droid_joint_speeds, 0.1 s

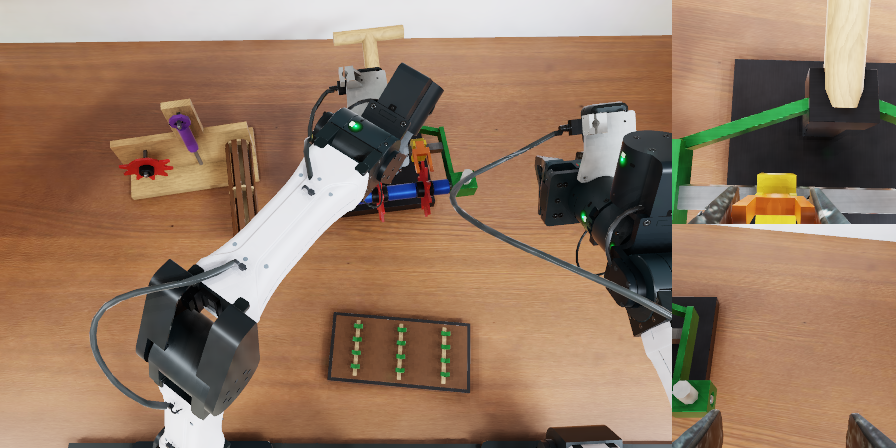R joints 2 65 62 -34 -2 -2, 348 -222 272, 80 8 -59, 10 -99 0, 46. L joints -36 114 103 -50 -24 -37, 437 17 183, 60 7 -80, 12 -99 0, 25. Camera 25 41 881, 37 2 -93, 0 -100 -2

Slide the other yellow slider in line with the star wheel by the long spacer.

[0.02, 0.01, 0.01, 0.01, 0.02, 0.01, 0.50, -0.15, -0.10, -0.31, 0.41, -0.28, 0.01, 0.85]
